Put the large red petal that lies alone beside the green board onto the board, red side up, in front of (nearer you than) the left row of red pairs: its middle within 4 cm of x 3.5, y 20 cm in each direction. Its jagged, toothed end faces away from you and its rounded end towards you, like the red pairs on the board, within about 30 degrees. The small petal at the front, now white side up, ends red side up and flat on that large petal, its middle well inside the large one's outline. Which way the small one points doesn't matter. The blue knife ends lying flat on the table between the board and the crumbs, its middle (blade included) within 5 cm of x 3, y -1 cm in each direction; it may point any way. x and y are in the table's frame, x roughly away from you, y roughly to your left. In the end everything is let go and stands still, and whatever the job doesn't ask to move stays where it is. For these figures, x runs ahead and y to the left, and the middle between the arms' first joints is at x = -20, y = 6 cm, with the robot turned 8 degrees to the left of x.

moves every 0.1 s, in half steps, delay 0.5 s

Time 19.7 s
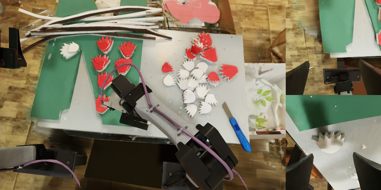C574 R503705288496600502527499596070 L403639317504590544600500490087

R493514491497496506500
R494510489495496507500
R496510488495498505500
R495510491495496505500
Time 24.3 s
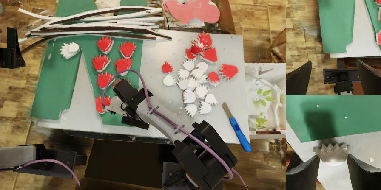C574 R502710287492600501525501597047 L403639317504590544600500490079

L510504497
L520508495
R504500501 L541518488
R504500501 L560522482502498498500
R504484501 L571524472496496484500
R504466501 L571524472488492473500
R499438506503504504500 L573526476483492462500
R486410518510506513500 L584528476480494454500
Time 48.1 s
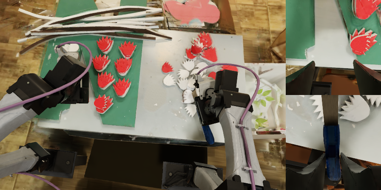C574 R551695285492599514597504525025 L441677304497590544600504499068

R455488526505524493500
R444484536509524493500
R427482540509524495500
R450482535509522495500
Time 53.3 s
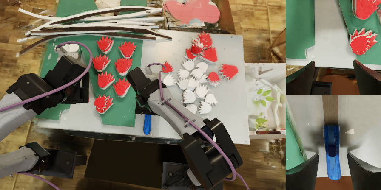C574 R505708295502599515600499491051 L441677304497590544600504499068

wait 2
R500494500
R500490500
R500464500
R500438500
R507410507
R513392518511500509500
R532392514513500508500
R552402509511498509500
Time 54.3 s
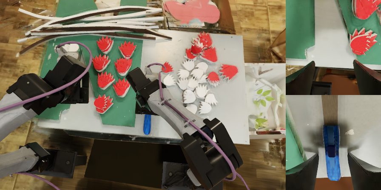C574 R505709294503599514600498491051 L441677304497590544600504499068

R547424508509496507500
R535438507507494507500
R514458510507494507500
R503468510505494507500
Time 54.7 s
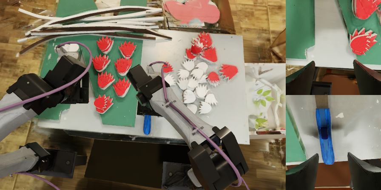C574 R509697291505599513599496490051 L441677304497590544600504499068

R497472510505496507500
R497474510505496507500
R495474511505498507500
R495474511505498507500
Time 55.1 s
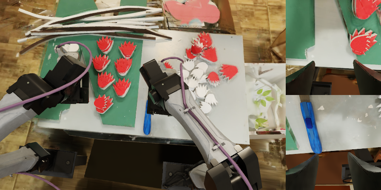C574 R517689290505599513599496490051 L441677304497590544600504499068

R495474511505498507500
R495474511505498507500
R495474511505498507500
R495474511505498507500
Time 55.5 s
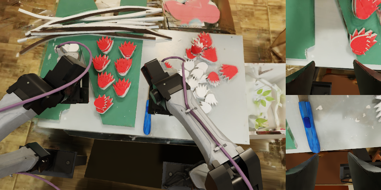C574 R517689290505599513600496491051 L441677304497590544600504499068

R495480509505498507500
R496486503
R498494498
hold
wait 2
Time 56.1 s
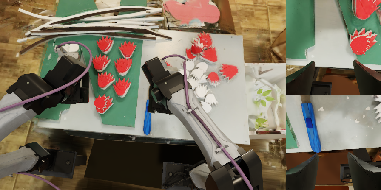C574 R516687292503599516600498491051 L441677304497590544600504499068

hold
hold
hold
hold
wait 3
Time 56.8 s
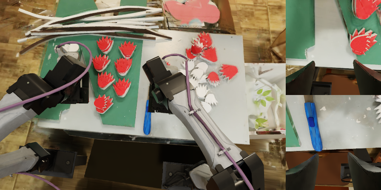C574 R516686292502599516600499492051 L441677304497590544600504499068

hold
hold
hold
hold
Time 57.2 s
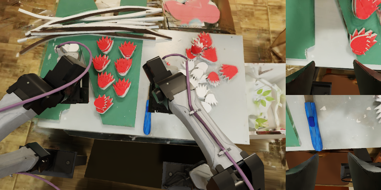C574 R516686292502599516600500492051 L441677304497590544600504499068

done
